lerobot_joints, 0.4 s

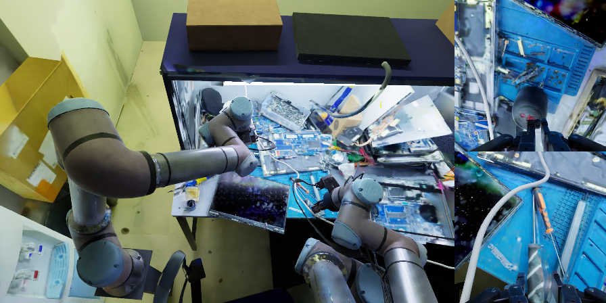R joints 66 -123 157 -133 -79 127, 285 -314 65, 21 12 -97, 51 -86 0, 35. L joints 39 -67 101 -137 -76 -67, 558 11 118, 34 -2 -94, -29 95 -12, 10. Camera -85 32 992, 54 3 -84, 8 -100 2
{"right_j1.pos": 66.3, "right_j2.pos": -123.1, "right_j3.pos": 157.0, "right_j4.pos": -132.6, "right_j5.pos": -78.7, "right_j6.pos": 127.3, "right_grip.pos": 40, "left_j1.pos": 38.6, "left_j2.pos": -67.4, "left_j3.pos": 101.2, "left_j4.pos": -136.8, "left_j5.pos": -75.9, "left_j6.pos": -67.0, "left_grip.pos": 12}

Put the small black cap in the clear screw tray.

{"right_j1.pos": 66.3, "right_j2.pos": -123.1, "right_j3.pos": 157.0, "right_j4.pos": -132.6, "right_j5.pos": -78.7, "right_j6.pos": 127.3, "right_grip.pos": 39, "left_j1.pos": 37.7, "left_j2.pos": -49.9, "left_j3.pos": 81.2, "left_j4.pos": -150.3, "left_j5.pos": -66.4, "left_j6.pos": -46.0, "left_grip.pos": 0}
